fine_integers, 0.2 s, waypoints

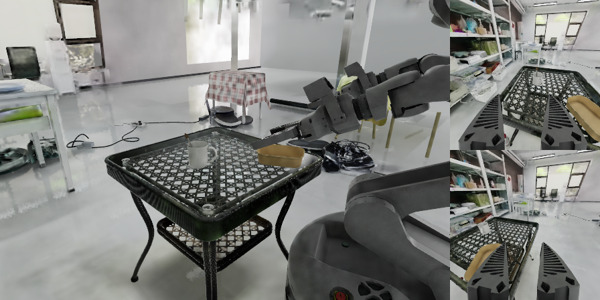R 353 -239 195, 91 2 -41, 2 -100 -2, 89. L 402 230 186, 90 -6 -44, -7 -100 -1, 119. Camera 185 951 441, 40 -84 -36, -91 -42 0
35346,-23854,19490,-26146,-32,-16901,8936,40161,22972,18617,26350,-1020,16444,11895

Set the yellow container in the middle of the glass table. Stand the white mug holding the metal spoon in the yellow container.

35940,-22742,18612,-26251,-167,-16434,8898,42947,21777,18670,26199,-1322,16386,11895
